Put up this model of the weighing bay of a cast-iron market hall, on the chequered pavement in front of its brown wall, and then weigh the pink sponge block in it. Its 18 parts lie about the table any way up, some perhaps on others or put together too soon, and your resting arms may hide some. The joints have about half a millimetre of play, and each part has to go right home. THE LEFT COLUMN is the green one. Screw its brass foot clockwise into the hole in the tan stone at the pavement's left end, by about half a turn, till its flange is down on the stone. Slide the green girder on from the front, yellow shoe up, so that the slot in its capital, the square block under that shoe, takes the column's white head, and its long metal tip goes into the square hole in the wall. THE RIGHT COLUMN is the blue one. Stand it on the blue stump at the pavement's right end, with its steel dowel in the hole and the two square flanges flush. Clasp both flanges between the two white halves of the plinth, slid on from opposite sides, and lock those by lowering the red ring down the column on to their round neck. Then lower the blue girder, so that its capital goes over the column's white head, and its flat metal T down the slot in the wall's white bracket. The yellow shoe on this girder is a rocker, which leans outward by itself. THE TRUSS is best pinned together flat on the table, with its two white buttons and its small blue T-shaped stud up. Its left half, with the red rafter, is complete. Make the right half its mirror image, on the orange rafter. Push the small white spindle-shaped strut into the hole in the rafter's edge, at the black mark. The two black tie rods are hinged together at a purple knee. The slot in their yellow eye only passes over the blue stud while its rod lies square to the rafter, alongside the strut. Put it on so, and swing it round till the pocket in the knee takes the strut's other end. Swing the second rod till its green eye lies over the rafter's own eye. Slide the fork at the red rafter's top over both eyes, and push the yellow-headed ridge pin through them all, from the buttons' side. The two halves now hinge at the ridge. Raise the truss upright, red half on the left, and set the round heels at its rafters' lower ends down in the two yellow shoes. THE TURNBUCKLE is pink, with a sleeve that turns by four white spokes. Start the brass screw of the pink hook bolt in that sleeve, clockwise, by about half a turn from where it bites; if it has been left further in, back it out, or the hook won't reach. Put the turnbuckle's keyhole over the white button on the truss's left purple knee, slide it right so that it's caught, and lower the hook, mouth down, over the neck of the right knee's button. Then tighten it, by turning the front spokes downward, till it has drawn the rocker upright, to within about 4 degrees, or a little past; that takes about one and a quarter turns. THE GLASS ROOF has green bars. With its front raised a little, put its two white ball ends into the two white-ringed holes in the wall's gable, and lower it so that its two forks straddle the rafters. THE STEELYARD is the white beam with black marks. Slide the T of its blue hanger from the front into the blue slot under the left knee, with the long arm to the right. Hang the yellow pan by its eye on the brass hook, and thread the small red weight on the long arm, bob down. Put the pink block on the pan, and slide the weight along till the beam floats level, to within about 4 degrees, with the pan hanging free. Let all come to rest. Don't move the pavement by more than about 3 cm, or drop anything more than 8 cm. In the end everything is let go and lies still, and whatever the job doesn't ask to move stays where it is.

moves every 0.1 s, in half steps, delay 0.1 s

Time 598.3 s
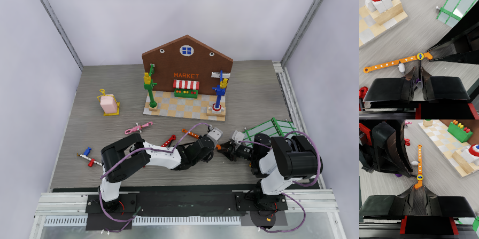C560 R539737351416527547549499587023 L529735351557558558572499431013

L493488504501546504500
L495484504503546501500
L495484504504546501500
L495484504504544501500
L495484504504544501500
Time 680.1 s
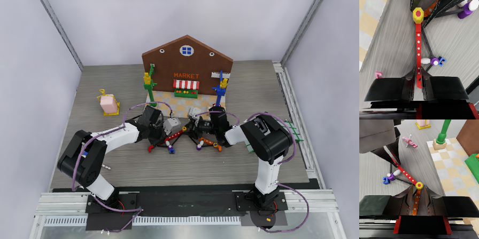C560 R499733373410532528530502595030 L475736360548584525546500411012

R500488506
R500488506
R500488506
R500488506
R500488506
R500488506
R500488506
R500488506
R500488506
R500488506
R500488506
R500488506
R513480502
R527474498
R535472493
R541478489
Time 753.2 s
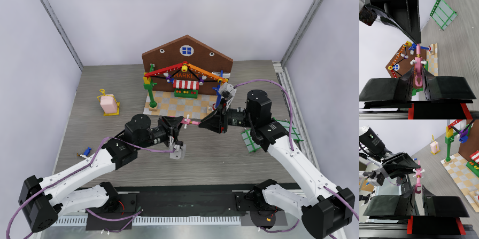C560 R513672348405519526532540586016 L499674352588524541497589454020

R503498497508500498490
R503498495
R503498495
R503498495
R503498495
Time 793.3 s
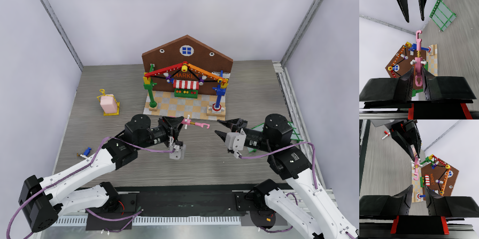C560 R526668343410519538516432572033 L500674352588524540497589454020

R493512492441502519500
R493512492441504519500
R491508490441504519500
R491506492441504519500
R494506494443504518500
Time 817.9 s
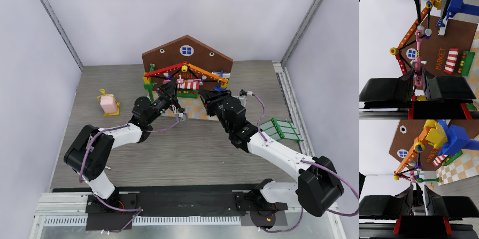C560 R516675384472518595518598487030 L494674398574486566518598500020

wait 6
L502502499
hold
hold
hold
hold
hold
L500498500
L501500502
L501500504
L500498506
L499496504
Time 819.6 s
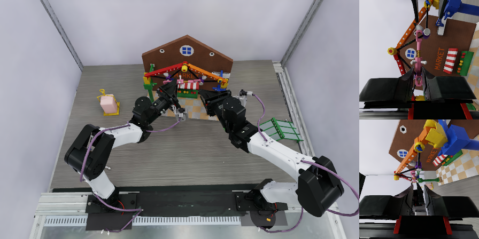C560 R516675384472518595518598487030 L494675399574487566518598500020

L499494503
L500496500
hold
L500496500
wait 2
L500496500
L500496500
L498496501
hold
L499496503
L499496503
L499496504
L501498504
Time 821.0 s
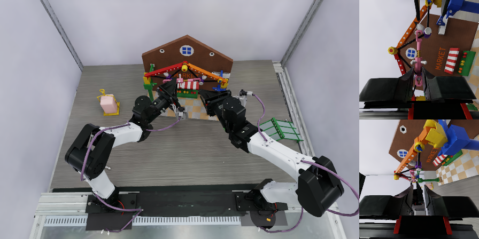C560 R516675384472518595518598487030 L494674400574486566518598500020

hold
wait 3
L498500501
L499500503
L499500504
L499502504
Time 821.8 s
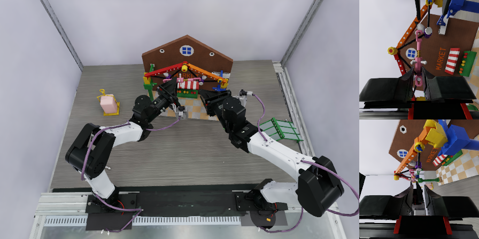C560 R516675384472518595518598487030 L494674400574486566518598500020

L499502504
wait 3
L501500502
L501502504
hold
hold
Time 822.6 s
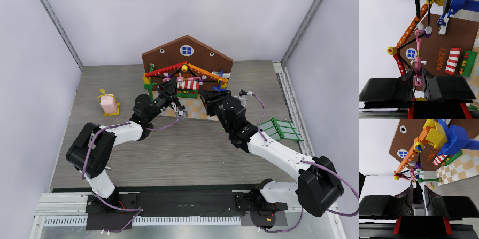C560 R516675384472518595518598487030 L494674401574486566518598500020

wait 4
L504500499
L504500499498500501490
L506500500
L506500500
L506500498
L506500498
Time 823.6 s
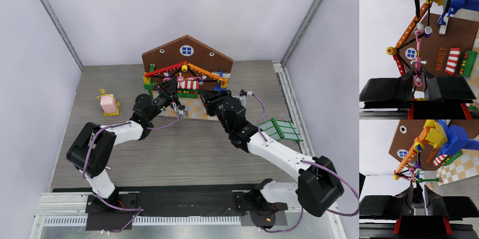C560 R516675384472518594518598487030 L494674402574486566518598500020

L506500498
L506500498
L505500496
L505500496
L503502497
hold
hold
L503502497
L503500497
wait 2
L502500499
L504500499
L506500498
L508498498
L506498498
L506498498
hold
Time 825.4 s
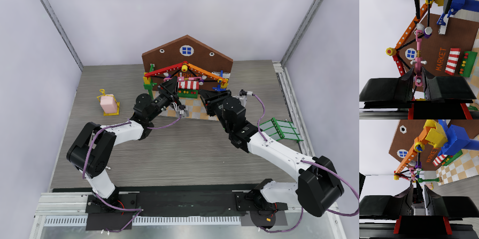C560 R516675384472518594518598487030 L495674402574487566518598500020

hold
hold
L503500497
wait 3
L502500499
L504498499
L506498498
L506498498
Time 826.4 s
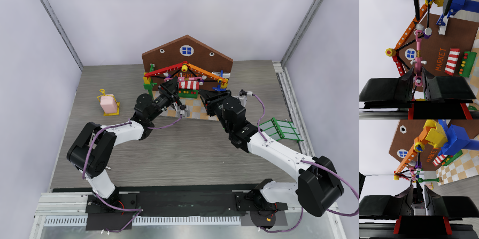C560 R516675384472518594518598487030 L495674401574487566518598499020

L506498498
L504498499
L504498499
L503498497
L503498497
L503498497
hold
L503498497
L503498497
L504498499
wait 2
L504498499
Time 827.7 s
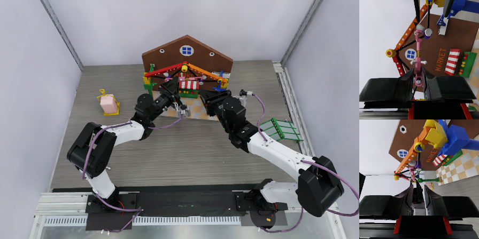C560 R516675384472518594518598487030 L496674401573487567518598499020

L504500499
L506498498
L506500498
hold
hold
hold
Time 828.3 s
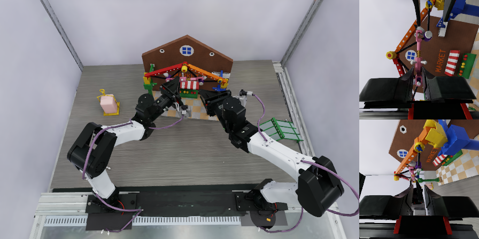C560 R516675384472518594518598487030 L497674401574487566518598499020

hold
L501500502499500504490
L500502500
L502502499500500506490
L501504497500500506490
L501502497
hold
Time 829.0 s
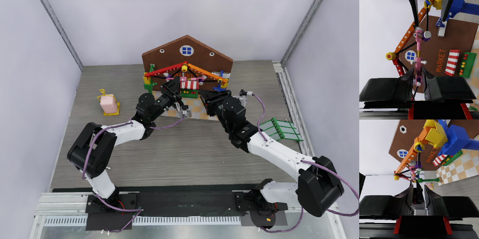C560 R516675384472518594518598487030 L497674401574488566516599500020

hold
L499502496
hold
hold
hold
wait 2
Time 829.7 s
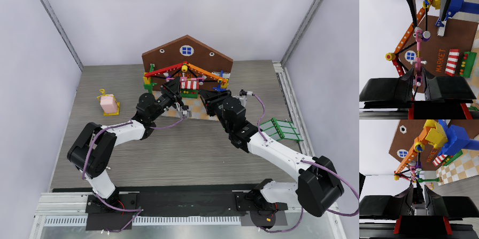C560 R516675384472518594518598487030 L497674401574489566515599500020

hold
hold
hold
hold
hold
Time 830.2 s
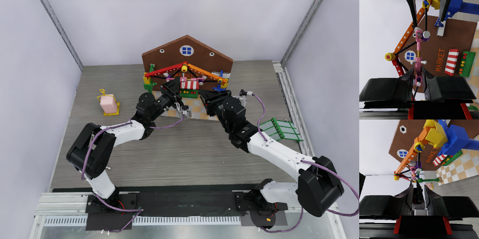C560 R516675384472518594518598487030 L497674401574490566514599499020

L501502497499500503490
L502504499499500504490
L502504499500500506490
L502504499502500508490
L503504501502500508490
L503504501502500508490
L503504501
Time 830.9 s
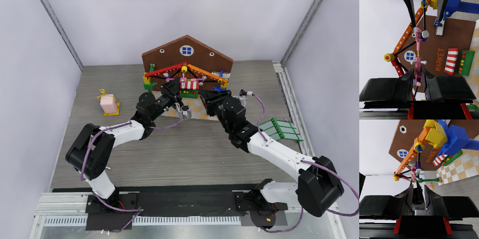C560 R516675384472518594518598487030 L497675401574492566512599499020

hold
hold
hold
hold
hold
hold
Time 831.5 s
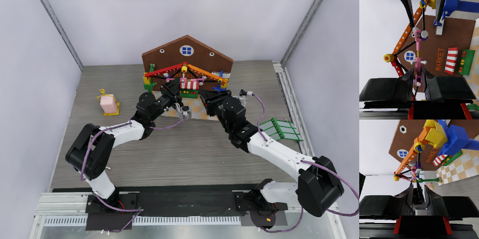C560 R516675384472518594518598487030 L497675401574492566510599500020

hold
hold
hold
hold
L500500500
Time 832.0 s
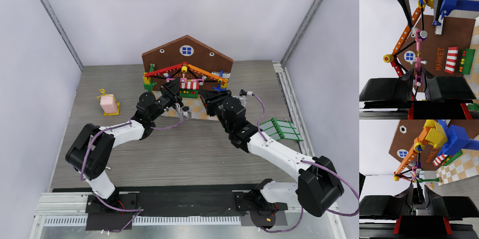C560 R516675384472518594518598487030 L497675401574493567509600500020

L499500498499502498490
hold
L499500498
L499500496499504498490
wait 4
L501500496
L503500495
L503500495
hold
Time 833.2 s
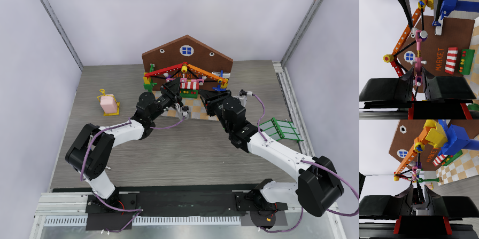C560 R516675384472518594518598487030 L497675401575493566509600500020

hold
L499500498501502502490
L499502498501500504490
L502504499500500506490
L502504499501498510490
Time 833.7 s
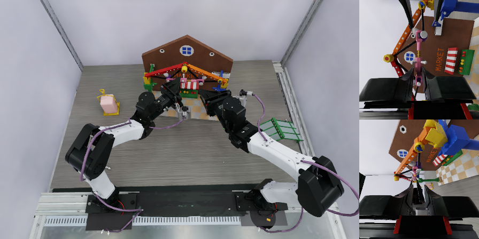C560 R516675384472518594518598487030 L497675401575493565509600500020

L500506500502498512490
L501508502502498514490
L501508502503498516490
L501508504504498518490
L501508504502498514490
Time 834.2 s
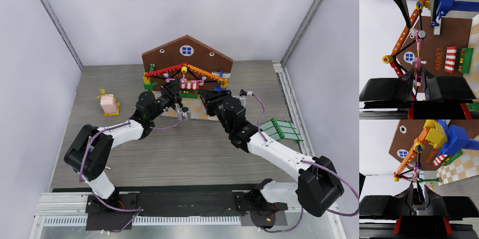C560 R516675384472518594518598487030 L497675400576496565506600500020

L501506504502498512490
L501504504501498508490
L501504504501498508490
L501504504500498506490
L501504504500498506490
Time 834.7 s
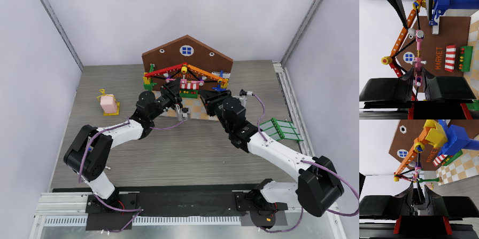C560 R516675384472518594518598487030 L497676400576497565503600501020

L501504504500498506490
L501504504500498506490
L501504504500498506490
L501504504500498506490
L501504504500498506490
L501502504
L501502504
hold
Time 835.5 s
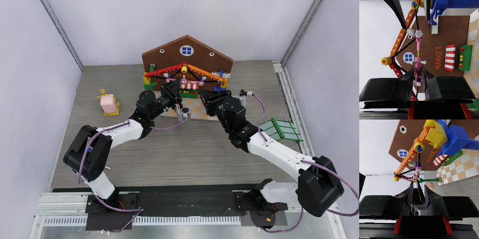C560 R516675384472518594518598487030 L497676400576499565500600501020

hold
hold
L499500503500498500518
L498500501499500498518
L498500501499500498517
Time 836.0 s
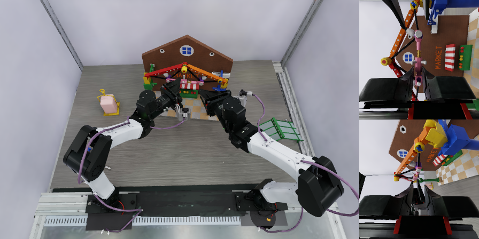C560 R516675384472518594518598487030 L497677400576500565499600500027

L498494501
L499490503
L497490503
L497488503505498496500
L497488503504498494500
L497488503504498494500
L497488503505498496500
L497488503505498496500
L497488503504498494500
L497488503504498494500
L497488503505498496500
L497488503505498496500
L497488503504498494500
L497488503504498494500
L485488492504498494500
L474488483504498494500
L465488476504498494500
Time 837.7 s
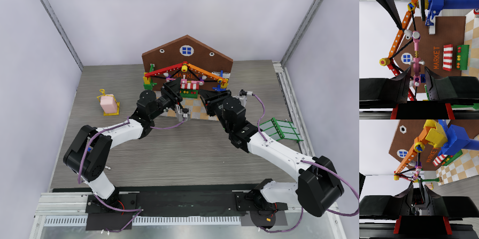C560 R516675384472518594518598487030 L497678400576502565498600499036

L464486472504498494500
L464484480504498494500
L470490491504496494500
L471498495503496497500
L473502494
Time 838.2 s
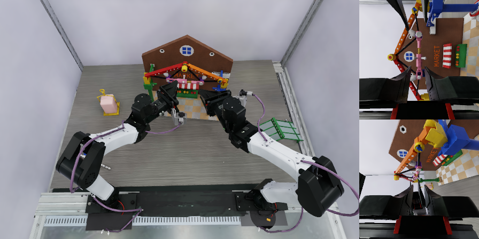C560 R516675384472518594518598487030 L494676395577501564499600500036

L470498491503496497500
L467492490504496494500
L467492490504496494500
L475494493503496495500
L480494498503496495500
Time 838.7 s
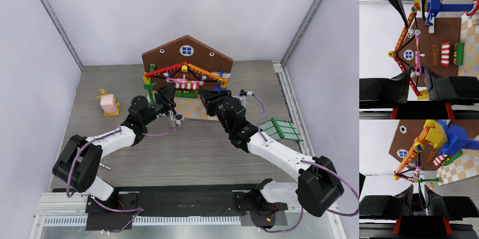C560 R516675384472518594518598487030 L492677393577501564499600499036

L484494501503496495500
L484498503503496497500
L484498503503496497500
L486496502503496497500
L488492502503496495500
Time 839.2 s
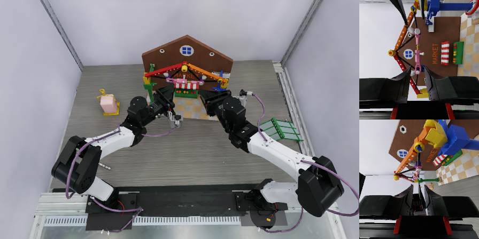C560 R516675384472518594518598487030 L491677393577501564499600499036

L488492502503498497500
L488492502503498497500
L488494502503496497500
L490494501503496497500
L490496501503496497500
L490496501503496497500
L490496501503496497500
L490496501503496497500
L490494501503496497500
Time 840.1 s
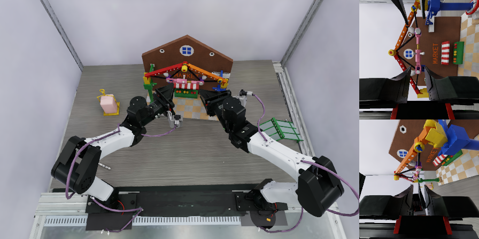C560 R516675384472518594518598487030 L490677393577501564499600499037

L490494503503496497500
L492490502505498496500
L492490502503498497500
L492492502
L493492504
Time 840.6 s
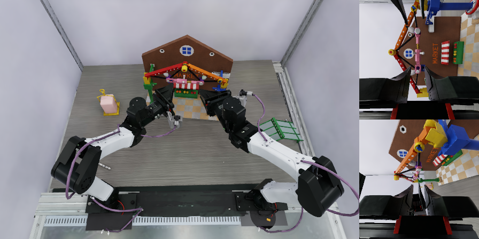C560 R516675384472518594518598487030 L490677392577501564499600500037

L493494504
R511506496508498485500 L493494504503498497463
R522512491514496472500 L495494504503498497463
R532516488519494460500 L495494504501498497477
R537510484523492453500 L495496504
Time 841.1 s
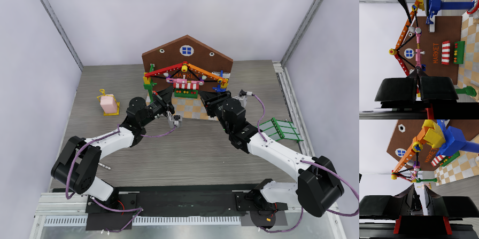C560 R517678383472519594524596488030 L490676393577500564500600500000

R542498488528492451500 L495496504
R542496488530492450500 L495498504
R540504487530492448500 L495496504
R538506488529494447500 L495496504
R538504488529494447500 L495496504
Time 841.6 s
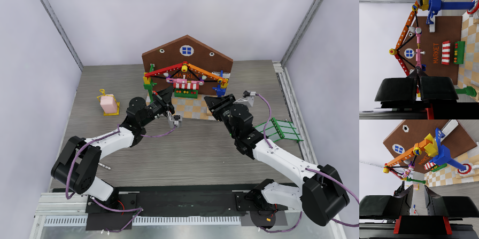C560 R524682380473515595550587500030 L490676393577500564500600500000

R541502489530494448500 L495496504
R543502490530496448500 L499488496501490497500
R543502490529496447500 L505480488501484497500
R541502489529496447500 L511472482501478497500
R541502489529496447500 L515474476497476499500
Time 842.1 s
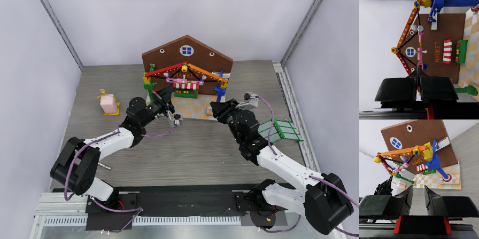C560 R531686378474511596573567512030 L490674392574498567501600502000

R541504489529496447500 L513480481496472501500
R541504489529498447500 L506484487494470502500
R541504489529498447500 L505480490494468502500
R541502489529498447500 L505470490496468501500
R541500491529498447500 L505468496500468500500
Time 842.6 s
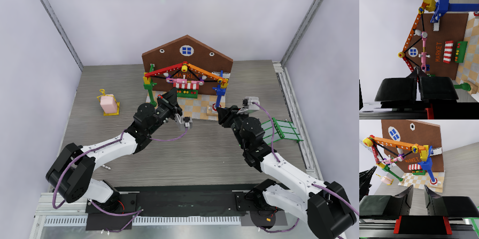C560 R538690375474507596589540521030 L494671386566500575500600500000

R541500491529500447500 L504472501499468498500
R539500492529500447500 L504480505500468500500
R539502490527500447500 L506488506498468501500
R530496495523500461500 L513500513497468503500
R518490498517500476500 L514510517495468504500
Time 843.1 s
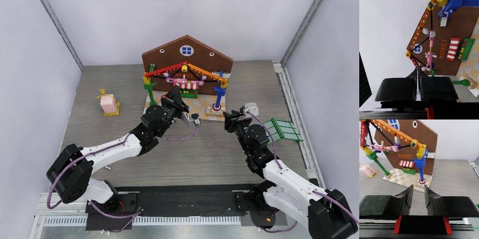C560 R545693373475503597596509525030 L495665385553497585502600502000

R509486501513498487500 L515516520495468504500
R506486500508498493500 L514514518497470503500
R504490501507500496500 L514512517499472503500
R504490501505500496500 L513508515499472503500
R504492501 L513504513500478500500
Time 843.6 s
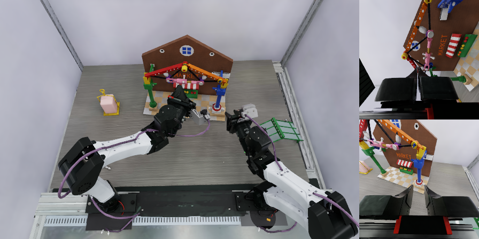C560 R546692373475500597597501525030 L498668387539501592500600500000

R504492501 L513500513500478500500
R504492501 L514502512500478500500
R504492501 L516502510500482500500
R504492501 L514504506500488500500
R504492501 L509504503500492500500
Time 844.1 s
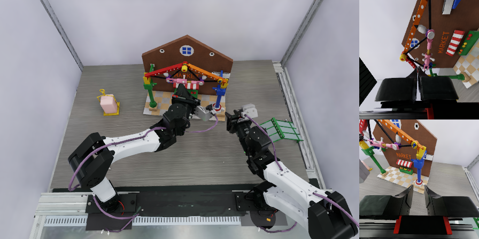C560 R546692373475500597597501525030 L499669390528501596499600499000

R504492501 L509500501
R504492501 L513498502
R502494499 L515498501
L515498501
L517500501
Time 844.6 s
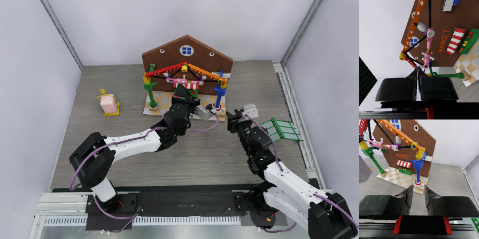C560 R547691373475499597597500525030 L498669390526501597499600499000

L517502501
L517502501
L517502501
L517502501
L517502501
L515502500
L508500499
L502496499
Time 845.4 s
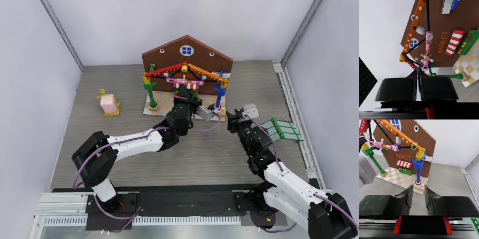C560 R547691373475499597597500525030 L500669390526501597499600499000

L500494500
L501494502
L501496502
hold
hold
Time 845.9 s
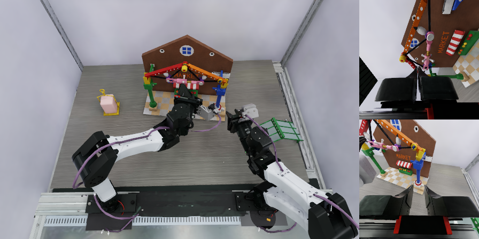C560 R547691373475499597597500525030 L500669390526501597499600499000

hold
L502494506
L501486510
L503488516
L500496519
L502510520499502504500
L499518523
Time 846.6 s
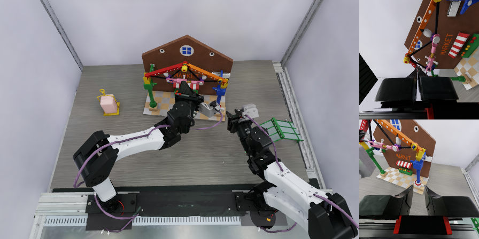C560 R547691373475499597597500525030 L501666391526499597502600501000

L497514522
L499504521
L499498521
L500496519
L499500515
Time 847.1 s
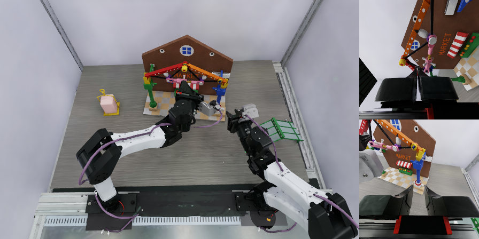C560 R547691373475499597597500525030 L501668394525500597500600500000

L499500511
L499498509
L498498507
L498498507
L496498508
L496498508
L496498508
L496498508
L496498508
L498498507
